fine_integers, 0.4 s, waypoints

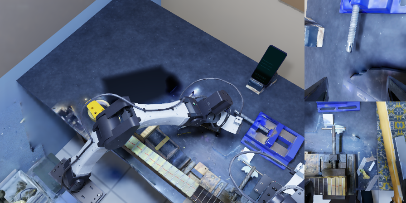R 279 -288 306, 45 2 -90, 1 -100 -2, 98. L 507 -21 103, 65 -23 -73, -76 -21 -61, 65. Camera -66 -146 1150, 38 30 -88, 63 -78 0
27943,-28810,30561,-30386,-42,-7142,9820,50672,-2080,10307,-20201,17751,-9960,6498

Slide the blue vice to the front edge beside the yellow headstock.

27942,-28810,30563,-30386,-42,-7143,9820,54371,-5763,7256,-17773,19804,-10297,6410
